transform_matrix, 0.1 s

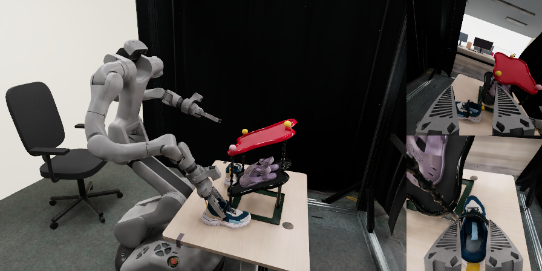R 525 -177 67, 57 13 -81, 23 -97 0, 82. L 359 269 346, 94 2 -35, 14 -94 31, 118. Camera 780 -1136 786, -32 88 -34, 94 34 0
right matrix: 0.790 0.228 0.569 0.525 0.185 -0.974 0.133 -0.177 0.585 0.000 -0.811 0.067; gripper: 0.082
left matrix: 0.323 0.139 0.936 0.359 0.342 -0.940 0.021 0.269 0.883 0.313 -0.351 0.346; gripper: 0.118

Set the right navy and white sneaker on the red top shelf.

right matrix: 0.795 0.228 0.562 0.523 0.185 -0.974 0.134 -0.177 0.577 -0.003 -0.816 0.079; gripper: 0.072
